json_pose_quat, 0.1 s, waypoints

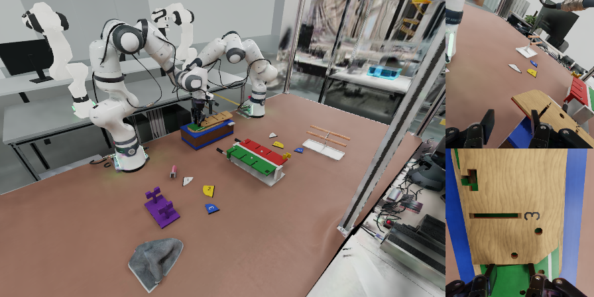R 17 -82 131, 2 -18 -98, 100 -1 2, 40. L -97 168 161, 87 36 -34, 50 -71 50, 46. Camera 1050 -716 775, -63 52 -58, 64 77 0
{"right": {"position": [0.017, -0.082, 0.131], "rotation": [0.071, 0.709, 0.700, -0.058], "gripper": 0.040}, "left": {"position": [-0.097, 0.168, 0.161], "rotation": [0.049, 0.727, 0.379, 0.570], "gripper": 0.046}}

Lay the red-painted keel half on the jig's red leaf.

{"right": {"position": [0.013, -0.062, 0.128], "rotation": [0.050, 0.708, 0.702, -0.049]}, "left": {"rotation": [0.049, 0.727, 0.380, 0.570]}}
